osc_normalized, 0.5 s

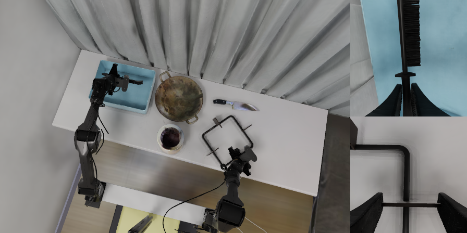R 331 -385 65, 48 -30 -82, -65 -75 -11, 66. L 576 342 129, 54 0 -84, -84 2 -54, 11. Camera 77 -96 1484, 26 7 -96, 24 -97 0

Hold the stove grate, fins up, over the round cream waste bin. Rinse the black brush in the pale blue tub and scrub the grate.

[0.003, 0.005, -0.002, 0.011, -0.002, 0.008, 0.51, 0.011, 0.003, 0.016, 0.005, -0.003, 0.007, 1.00]
